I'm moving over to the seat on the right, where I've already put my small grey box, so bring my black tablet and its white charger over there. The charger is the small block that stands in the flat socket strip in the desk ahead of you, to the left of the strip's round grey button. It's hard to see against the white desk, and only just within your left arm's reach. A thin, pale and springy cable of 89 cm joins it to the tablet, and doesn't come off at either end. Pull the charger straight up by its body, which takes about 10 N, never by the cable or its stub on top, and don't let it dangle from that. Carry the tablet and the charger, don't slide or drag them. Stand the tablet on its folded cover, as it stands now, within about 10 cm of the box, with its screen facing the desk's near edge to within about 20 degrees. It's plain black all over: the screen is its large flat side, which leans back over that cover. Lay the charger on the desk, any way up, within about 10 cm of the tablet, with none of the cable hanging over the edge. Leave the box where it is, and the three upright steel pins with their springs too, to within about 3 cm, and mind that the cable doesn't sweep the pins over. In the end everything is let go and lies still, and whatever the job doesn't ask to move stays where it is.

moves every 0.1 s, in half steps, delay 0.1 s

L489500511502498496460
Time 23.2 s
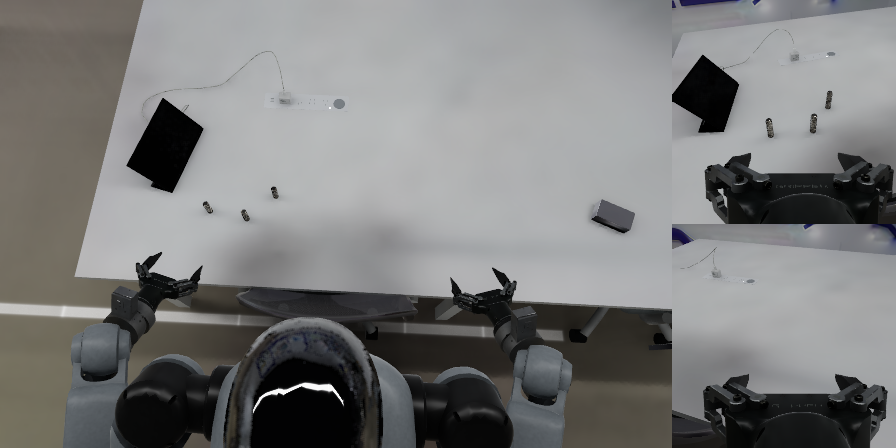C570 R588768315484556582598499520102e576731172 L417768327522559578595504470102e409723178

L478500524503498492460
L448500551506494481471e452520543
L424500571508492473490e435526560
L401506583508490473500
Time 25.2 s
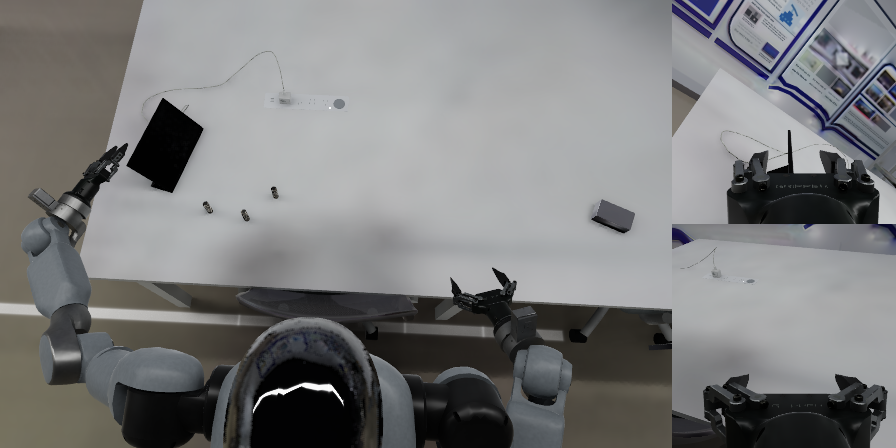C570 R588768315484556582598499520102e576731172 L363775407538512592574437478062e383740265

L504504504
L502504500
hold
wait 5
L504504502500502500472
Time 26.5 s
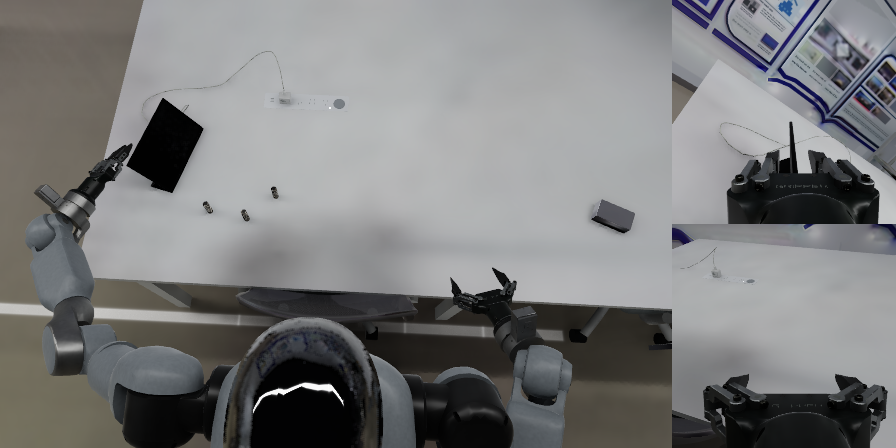C570 R588768315484556582598499520102e576731172 L367779409541516590574437477035e383739269

L531532513490510503500
L525530510490506503500
L521524508492504501500
L512518505494504501500
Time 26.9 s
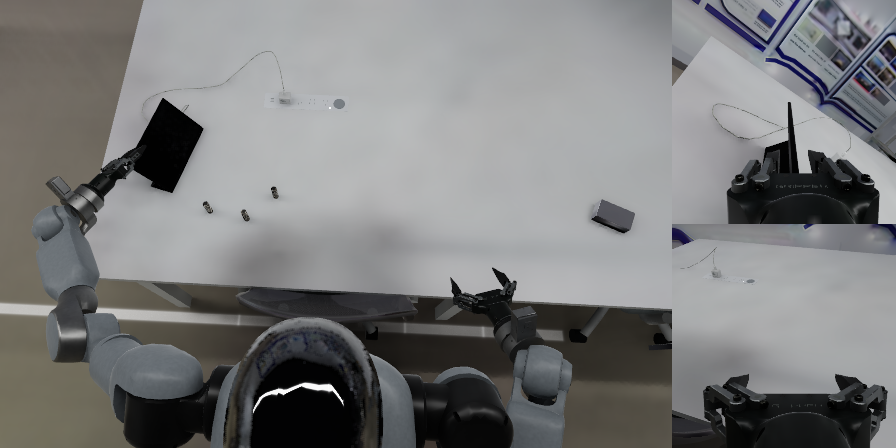C570 R588768315484556582598499520102e576731172 L373785411546522586574437477035e384738274

L508508503
L500506500
L500504500
hold
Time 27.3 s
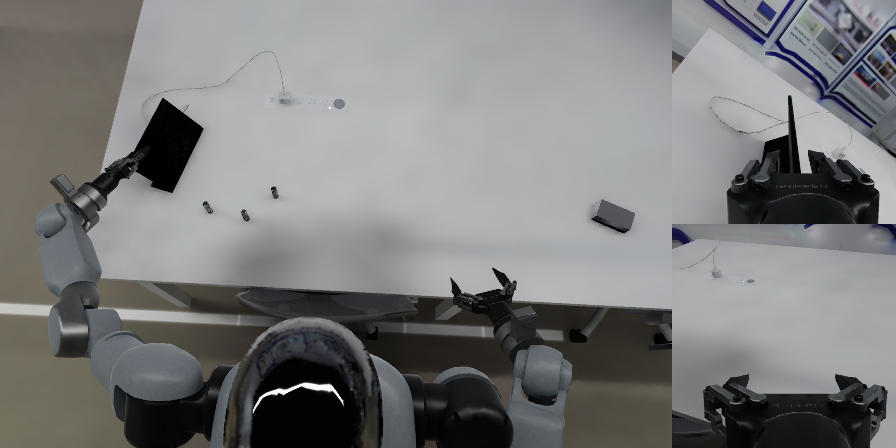C570 R588768315484556582598499520102e576731172 L375786412547524585574437477035e385738276

hold
hold
hold
L500500500500500500466
L500500500500500500466
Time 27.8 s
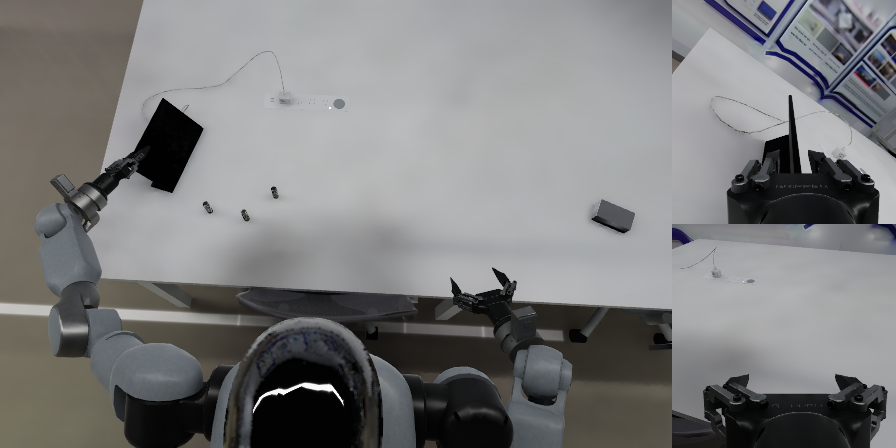C570 R588768315484556582598499520102e576731172 L375786412547524585574437477028e385738276

L500500500500500500478
L498502500500500500494
L498502498500500500494
L500502498500500502494
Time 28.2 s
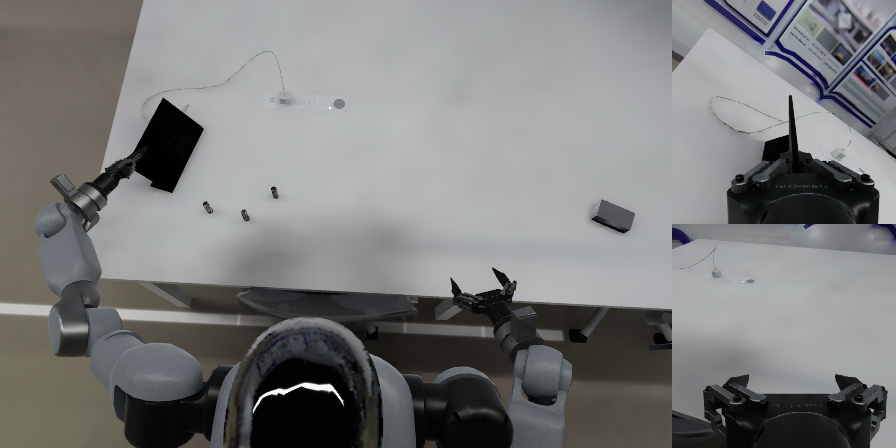C570 R588768315484556582598499520102e576731172 L375786412547524585574436477007e385738277

hold
hold
hold
hold
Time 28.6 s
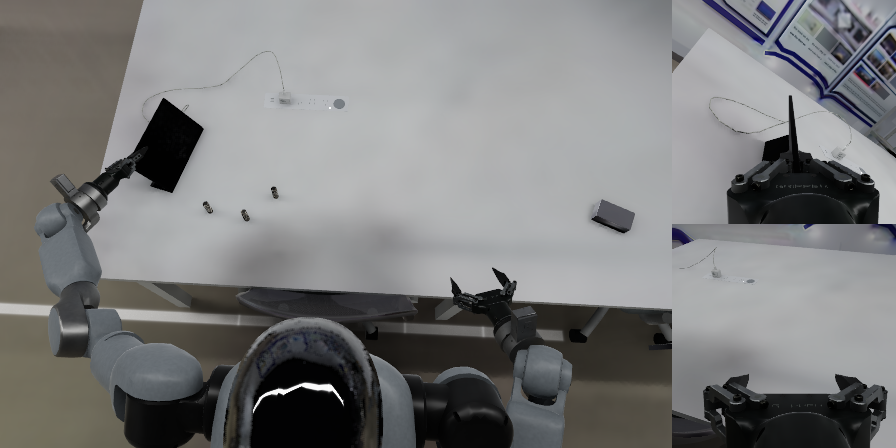C570 R588768315484556582598499520102e576731172 L375786412547524585574437477007e385738276

L498490498
L498478498
L508444503498500500494
L519412510
L560388525506502499494
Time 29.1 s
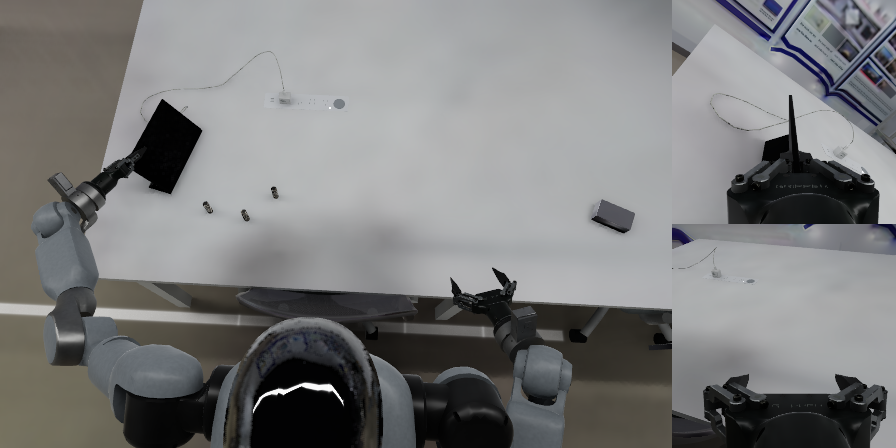C570 R588768315484556582598499520102e576731172 L375784411546528584575436481007e384738272

L594378540510504497494
L620386541510506497494
L620392539508506497494e502504498
L626402533508506497494e500500500
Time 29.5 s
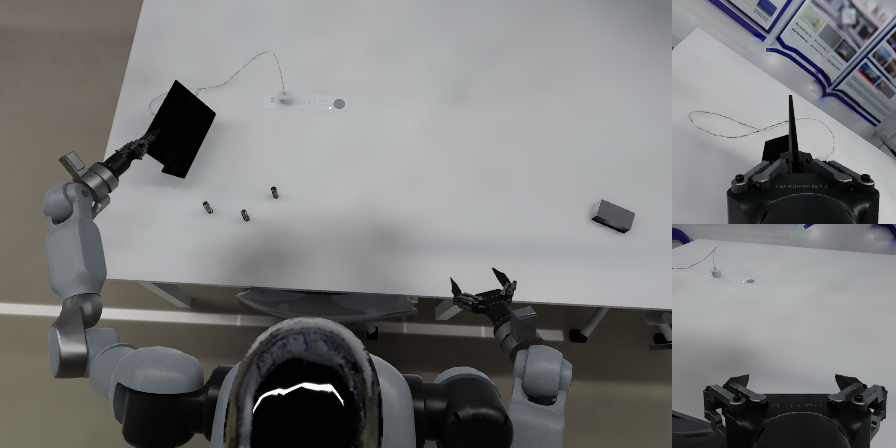C570 R588768315484556582598499520102e576731172 L391768417546528584575436481007e385742267

L631416526508508499494
L642432519508508497494
L644436515508508497494
L644440511506508497494e513506515
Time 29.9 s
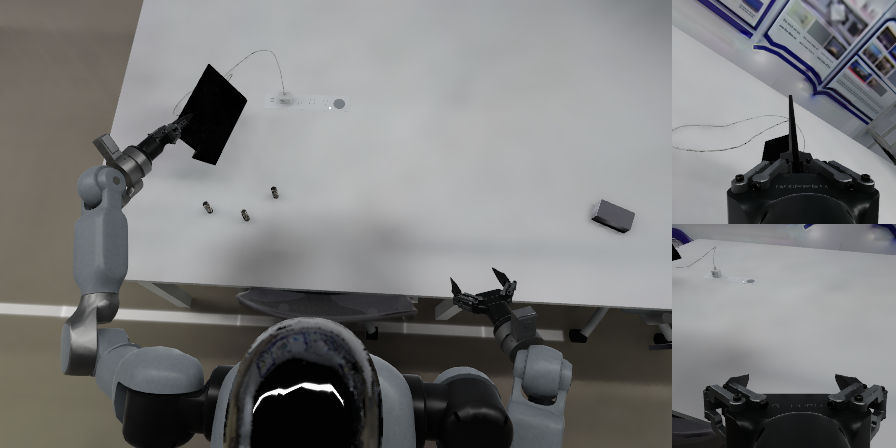C570 R588768315484556582598499520102e576731172 L416759422547528583575437479007e388745268

L643444507506508495494e508500517
L641456503508508499494
L643464501508508497494
L645464501506508495494
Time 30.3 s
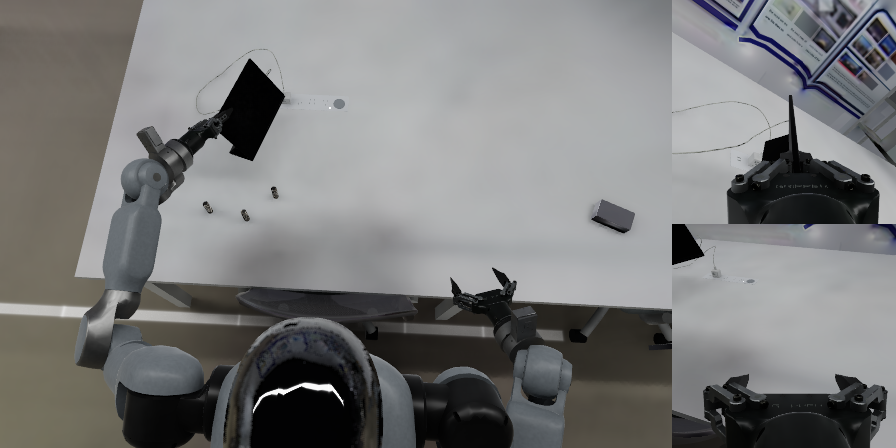C570 R588768315484556582598499520102e576731172 L447756423551528581574437476007e394748272

L639460501506508497494e525504534
L639458501508508497494e520498538
L639462499506508497494
L643466499504506496494
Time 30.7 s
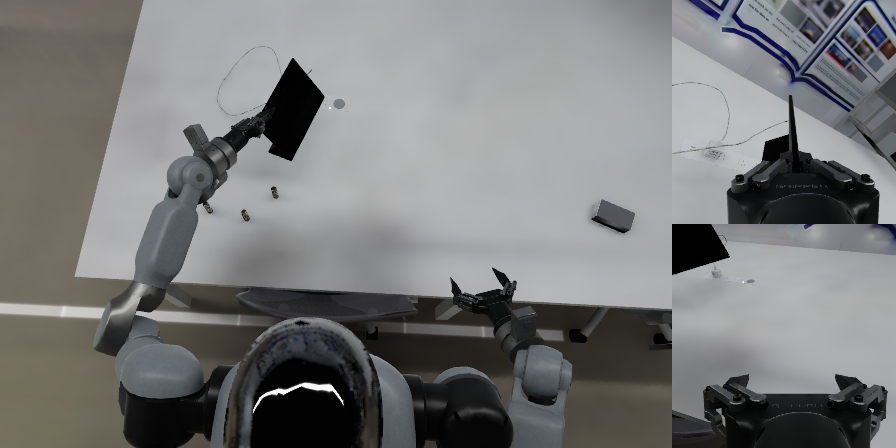C570 R588768315484556582598499520102e576731172 L470755423553528580573437473007e401751277

L643464501506506495494
L639464501506508497494e547500548
L637470502506508497494e547496550
L633480504506506497494
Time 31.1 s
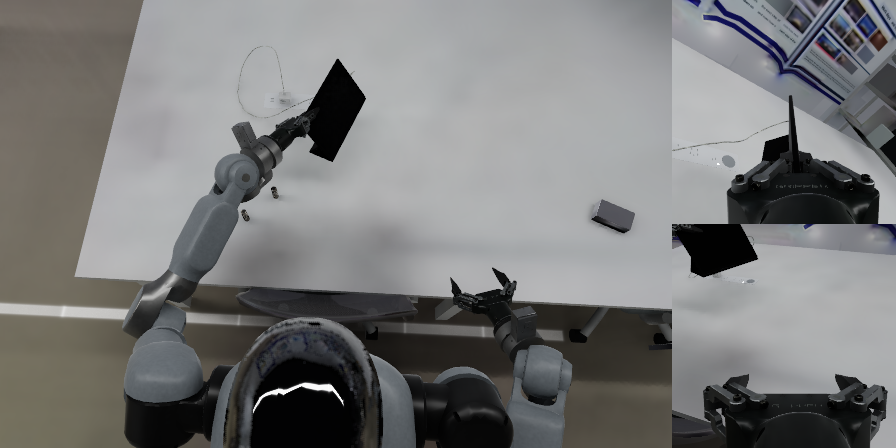C570 R588768315484556582598499520102e576731172 L498754422556527578572437470007e413753284

L637490502504506496494
L633500504502506496494
L627508508504506496494
L623522509504508498494e562486541
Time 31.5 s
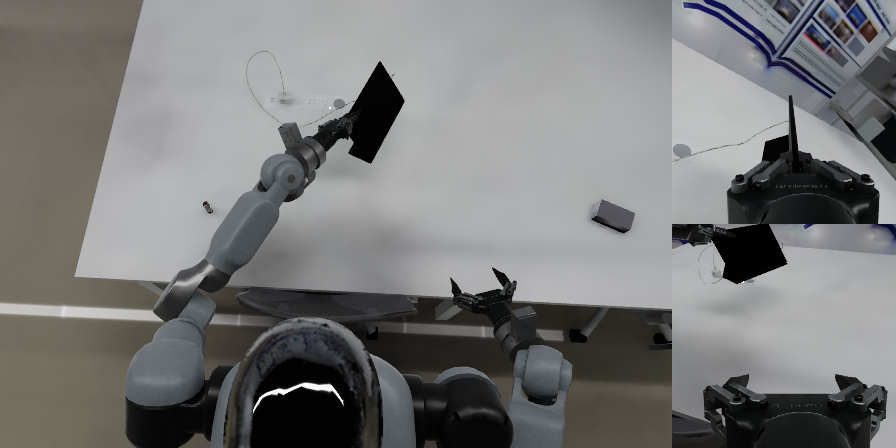C570 R588768315484556582598499520102e576731172 L525757423559526576570437467007e428754291

L621536507502508498494e560482543
L616544512504506498494
L613548510504508498494
L583556508502506498494
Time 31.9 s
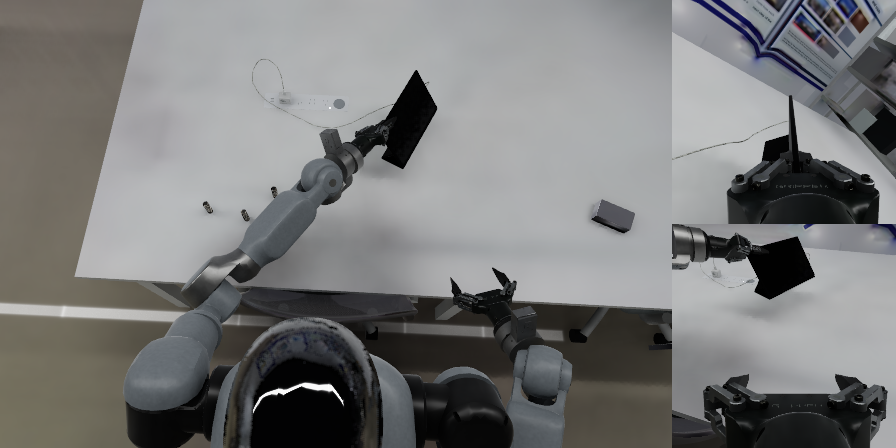C570 R588768315484556582598499520102e576731172 L549768424563525573568437463007e441752298

L553558511
L523548510e518482522
L512532505e502482522
L507504507
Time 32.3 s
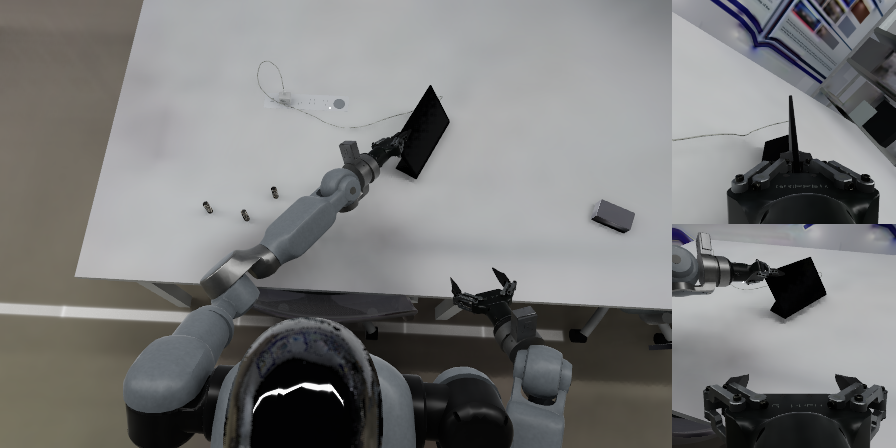C570 R588768315484556582598499520102e576731172 L559783424564526572568437463007e450750301

L505492508
L511480505
L510480503e497492510
L510478503e497492510
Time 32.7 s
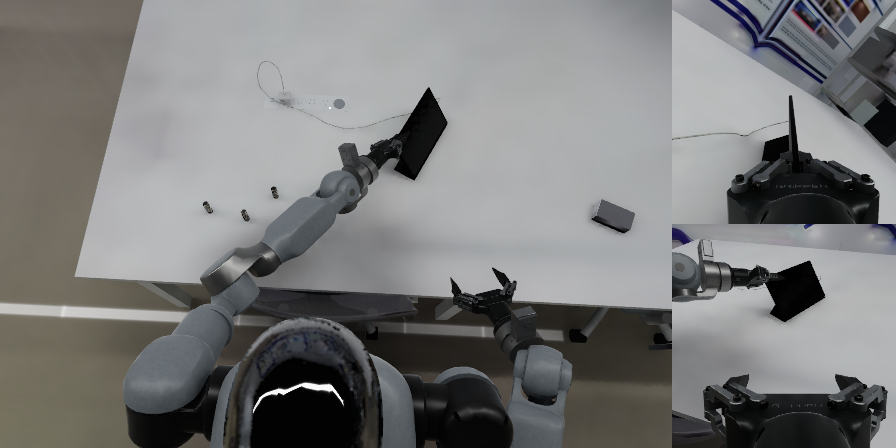C570 R588768315484556582598499520102e576731172 L559786424564526573568437463007e450749302

L506478503
L505478506
L505478506
L506480503
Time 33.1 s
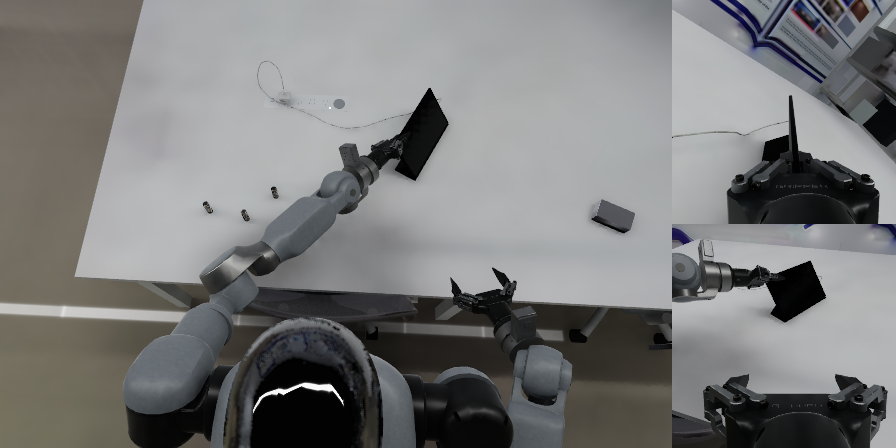C570 R588768315484556582598499520102e576731172 L559785424564526572568437462007e450748303

L504484502
L504490502
L502492502
L500496502
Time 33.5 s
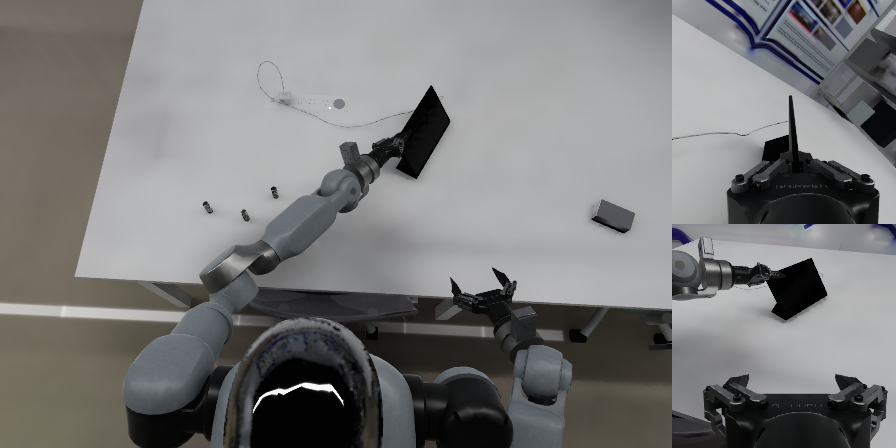C570 R588768315484556582598499520102e576731172 L559783425564524572567437461007e450748303

hold
hold
L500504500
L502508500
L502512500
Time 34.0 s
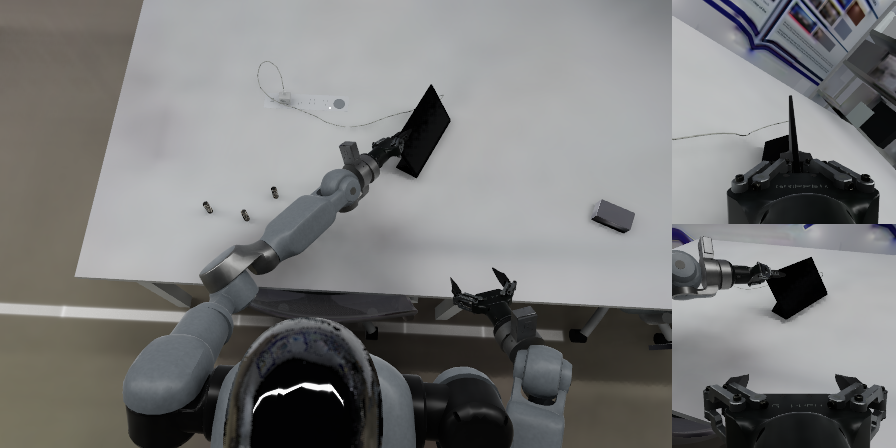C570 R588768315484556582598499520102e576731172 L559783425564524573567437461007e450748303

L502512498e495490512
L502514498e493488515
L500514500
L498518500
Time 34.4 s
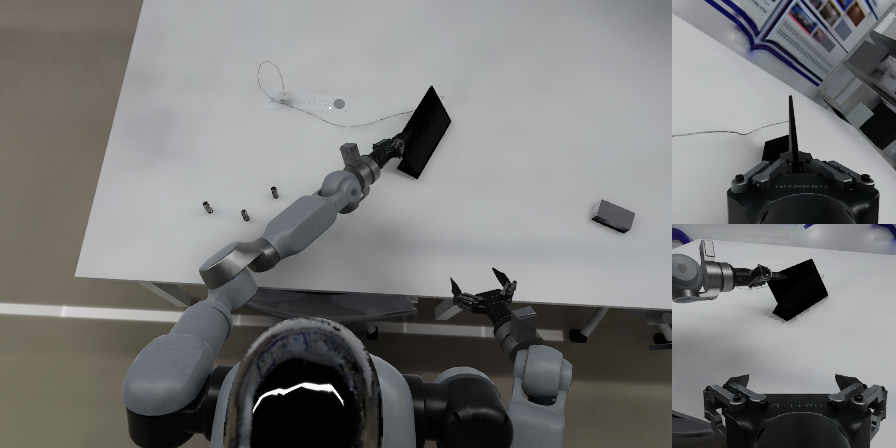C570 R588768315484556582598499520102e576731172 L560785425565524573567436461007e450746305

L500516498
L504512498
L502516496e497490512
L500520496e495488512
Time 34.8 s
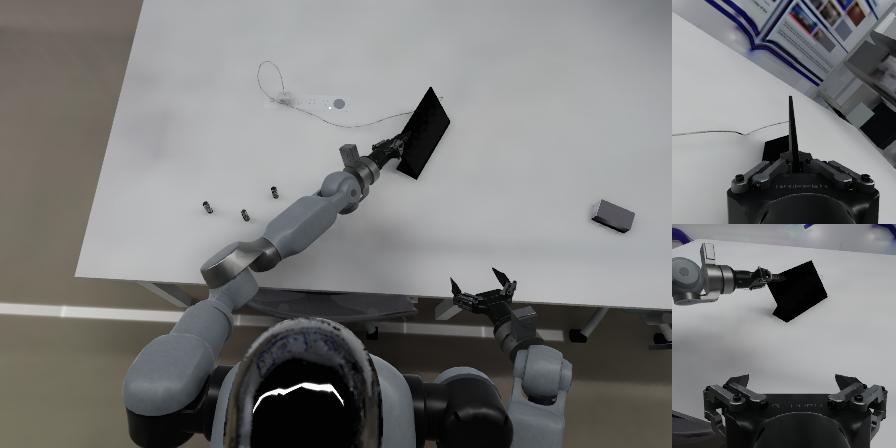C570 R588768315484556582598499520102e576731172 L560786425565523573566435462007e450746305

L498522496
L496522496
L496522496
L494522497
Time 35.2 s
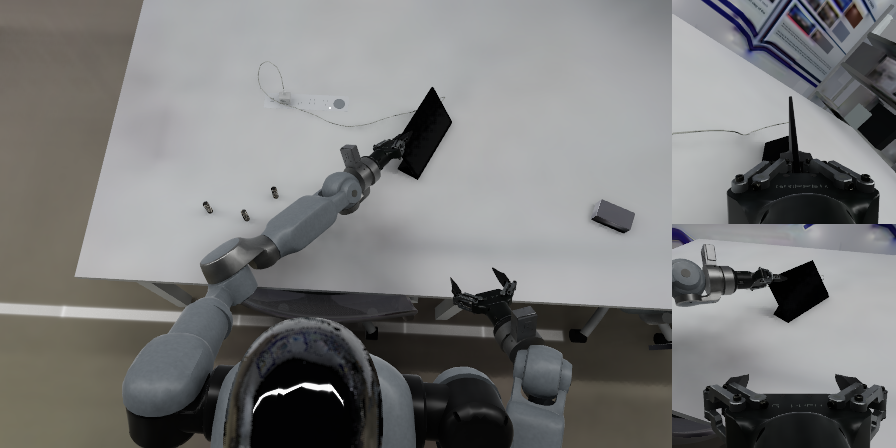C570 R588768315484556582598499520102e576731172 L560786425565522573566436461007e450745307

L494522497
L494522497
L494522497
L500500500500500500494
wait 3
R500500500500500500460 L500502500500500500540
R500500500500500500460 L500502500500500500540
R500500500500500500470 L500504498500500500538
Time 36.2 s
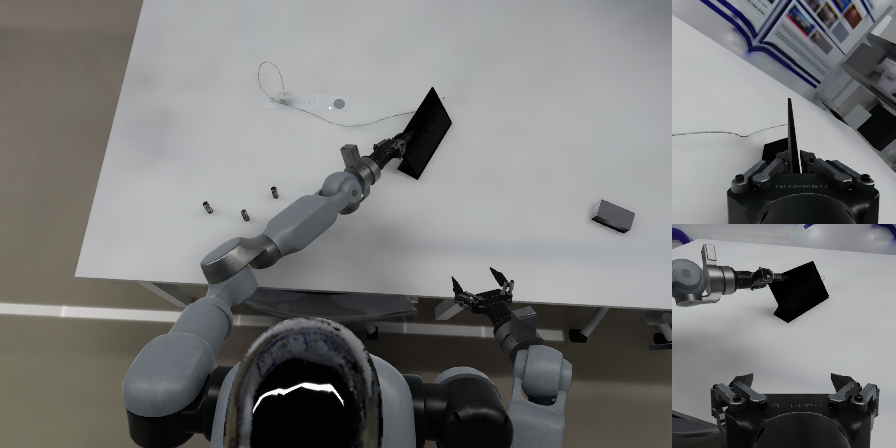C570 R588768315484556582598499520084e576731172 L561786426565522573566436460024e450744307

R500500500500500500489 L500504498498500500518
L500504498498500500506
hold
hold
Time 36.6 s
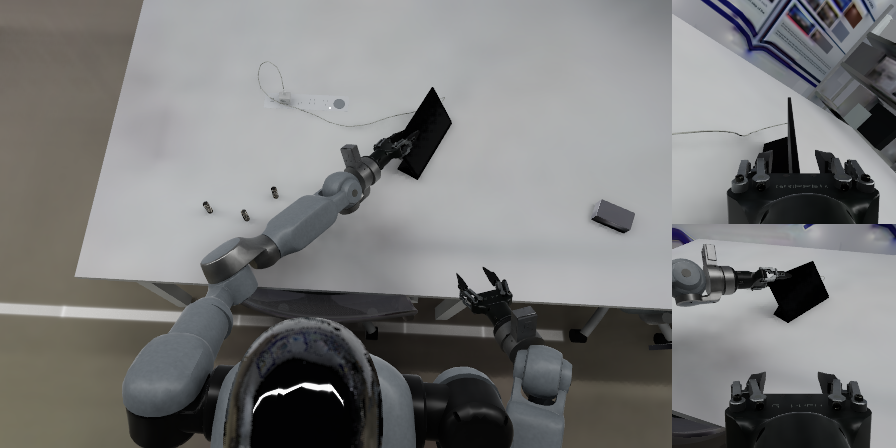C570 R588768315484556582598499520064e576732172 L561786425565522573566436461052e450745307

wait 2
R499500516500502498500 L491488509504496498500
R497498532502502496500 L483474516510492495500
R489492573505504493500 L452460528516484497500
R487490602507508489500e561554575 L427450539518478498500
R481484622509508489500e591548594 L404472543511478509500
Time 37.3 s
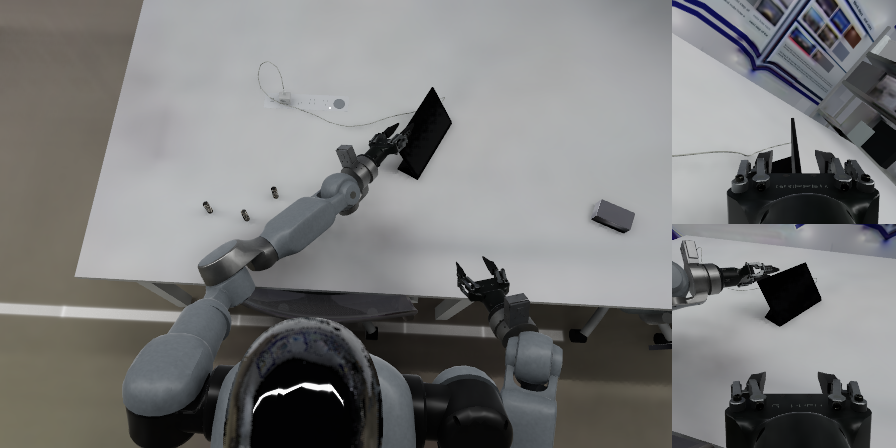C570 R588768325490555583599495515064e582737180 L553780430559514580568437462052e447745306

R481490624507506487500 L393496542504482520500
R481490626507506487500 L387516536498486526500
R481492624505506486500e652472651 L390526532495488531500
R481492624505508484500e614482666 L392526528493488531500
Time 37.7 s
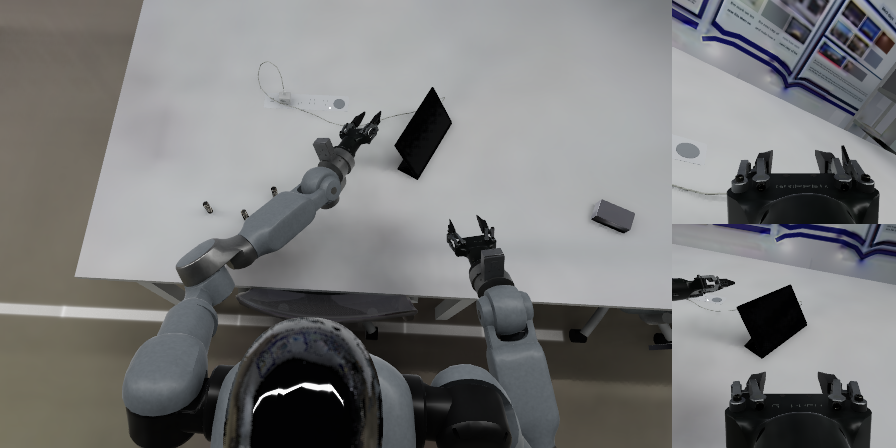C570 R585765351502551586599486506064e605741202 L530781438544522587581449471052e436744306

R481490626506508481500 L390524526493488531500
R477490627508508481500 L386522525493490531500
R478492629508510481500e511508664 L385520521493490531500
R471494627508512481500e489510664 L381514521493488531500
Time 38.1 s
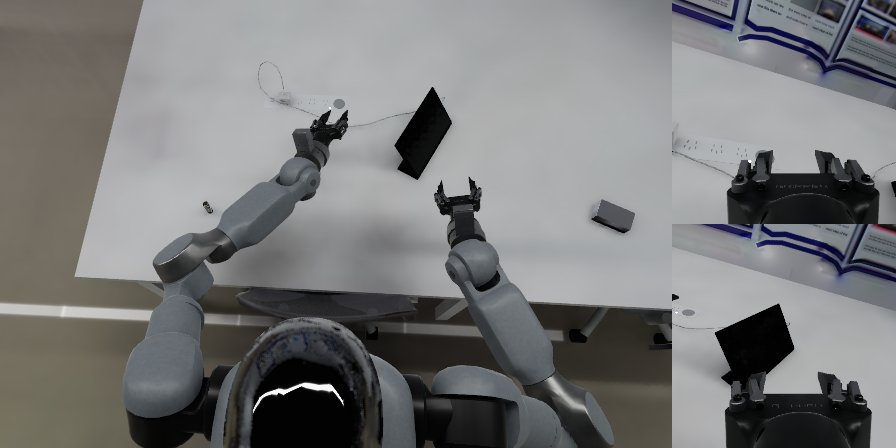C570 R582764376515545588596473498064e617742235 L506788443530536588593467482052e426741308

R467494627510514479500 L385512519493490529500
R457498624512516477500 L387506516493490529500e467490495
R451504621512520475500e408528639 L383506515493490529500e471494493
R436514608515522470500 L406504509496492520500
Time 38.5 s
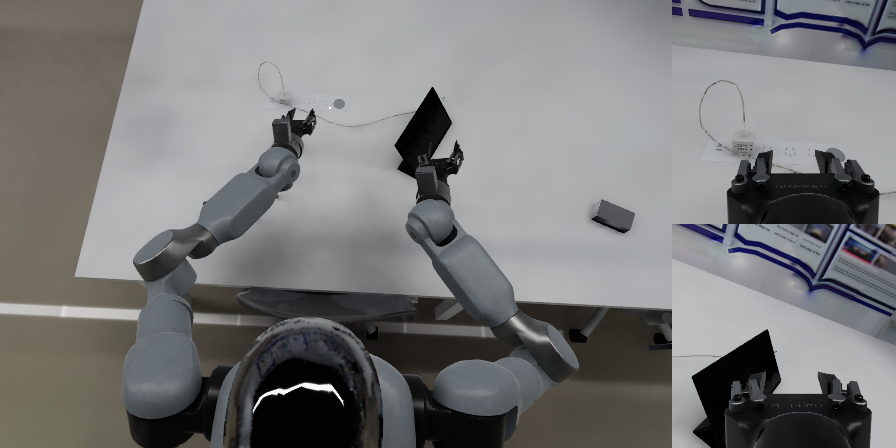C570 R574763404535532588588456481064e604747268 L479791447512547587599490492052e417737308

R425518597517522466500 L418502507495492516500
R413534578513522467500 L450498505497496512500
R414530568513524469500 L470494507499498508500
R440552546506518479500e384486571 L488500501
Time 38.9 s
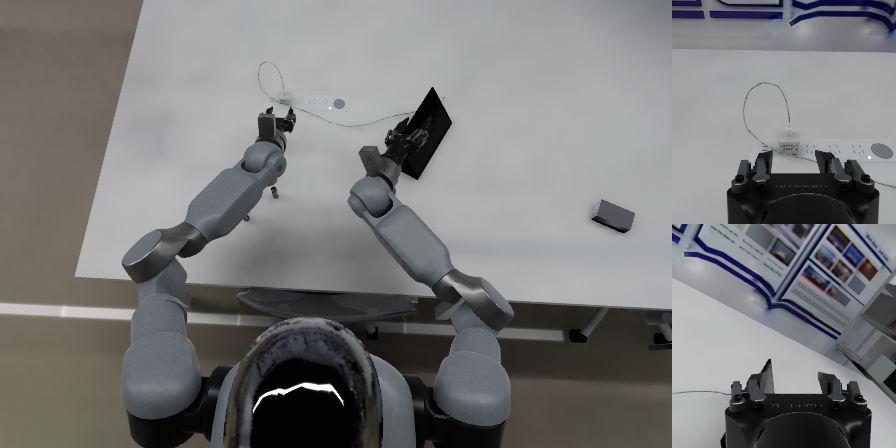C570 R560765420553512584573443462064e582751287 L467791448504550587600498496052e414736308

R466570527499512490500e420484546 L494498501
R497554514497508494500
R497534506
R500512504
